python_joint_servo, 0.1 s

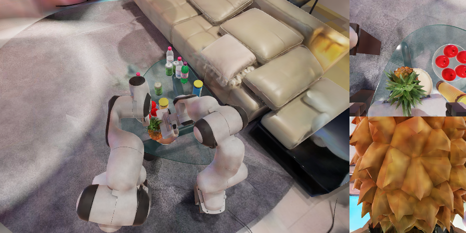R joints 17 11 7 -143 95 102 71, 346 105 234, -23 97 -12, -97 -23 -2, 47. L joints 15 -41 -29 -145 -19 107 -53, 344 132 395, 2 0 -100, 99 11 2, 78. Camera -192 -14 1268, 51 -1 -86, -3 -100 0
right.servo_j([0.289, 0.189, 0.129, -2.491, 1.665, 1.783, 1.232])
right.gripper.move(0.047)
left.servo_j([0.265, -0.712, -0.498, -2.525, -0.328, 1.876, -0.931])
left.gripper.move(0.078)

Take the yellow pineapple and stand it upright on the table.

right.servo_j([0.297, 0.179, 0.147, -2.497, 1.739, 1.771, 1.225])
right.gripper.move(0.035)
left.servo_j([0.276, -0.708, -0.508, -2.504, -0.337, 1.844, -0.986])
